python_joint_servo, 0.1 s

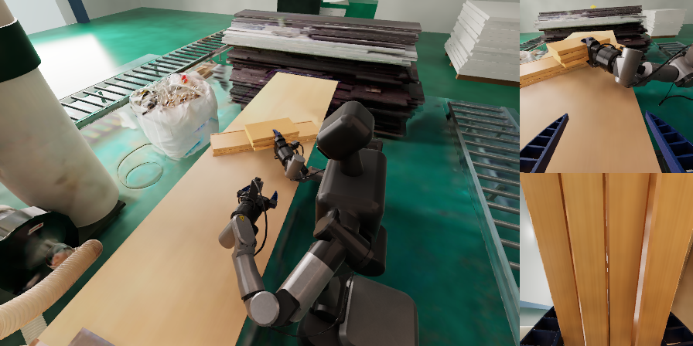R joints -3 -19 6 -118 -117 -65 -111, 440 -460 111, 64 -77 2, 1 -1 -100, 73. L joints -35 65 -28 -118 -50 -45 -25, 319 3 160, 0 -97 -24, -100 0 0, 102. Camera 67 671 922, 27 -68 -68, -93 -37 0
right.servo_j([-0.060, -0.333, 0.109, -2.058, -2.037, -1.139, -1.932])
right.gripper.move(0.073)
left.servo_j([-0.606, 1.142, -0.493, -2.053, -0.872, -0.794, -0.440])
left.gripper.move(0.102)

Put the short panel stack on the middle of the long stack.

right.servo_j([-0.119, -0.369, 0.122, -2.020, -2.022, -1.180, -1.918])
right.gripper.move(0.032)
